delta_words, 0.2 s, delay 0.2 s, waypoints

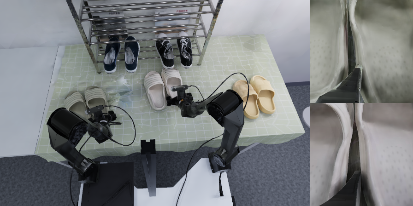R 121 889 522, -13 66 74, 98 -1 18, 88. L -287 882 402, -29 65 70, 92 1 38, 81. Camera 907, 0 88 47, 100 0 0

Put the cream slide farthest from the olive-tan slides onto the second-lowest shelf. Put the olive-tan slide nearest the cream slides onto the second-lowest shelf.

R right 3 up 4 near 4 tipaway 0 close 40 L right 2 up 2 cw 1 tipright 1 close 41
